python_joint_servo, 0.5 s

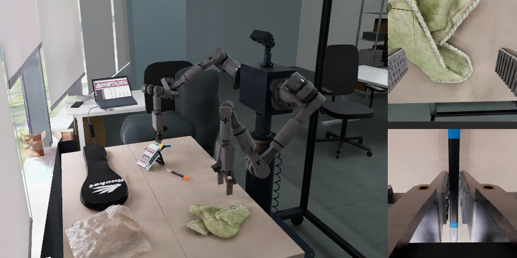R joints -48 70 69 -91 50 110 -135, 465 -265 43, 0 -1 -100, 1 100 -1, 9. L joints 43 92 -98 -108 -23 150 -27, 374 431 113, -1 1 -100, -5 -100 -1, 81. Camera 938 1614 847, -32 -88 -34, -94 34 0
right.servo_j([-0.841, 1.225, 1.199, -1.587, 0.874, 1.924, -2.348])
right.gripper.move(0.009)
left.servo_j([0.743, 1.607, -1.705, -1.879, -0.404, 2.622, -0.480])
left.gripper.move(0.081)

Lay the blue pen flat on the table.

right.servo_j([-0.865, 1.235, 1.187, -1.576, 0.852, 1.886, -2.356])
right.gripper.move(0.005)
